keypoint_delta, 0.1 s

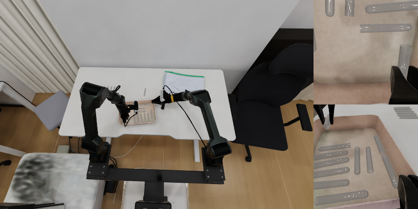R -35 1052 580, -94 35 2, 3 1 100, 4. L -219 1043 452, 4 100 -7, 14 -8 -99, 11. Camera 1106, -1 88 47, 100 1 0

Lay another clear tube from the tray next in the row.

R501505498502506504502506495 L480486537505500509497499493
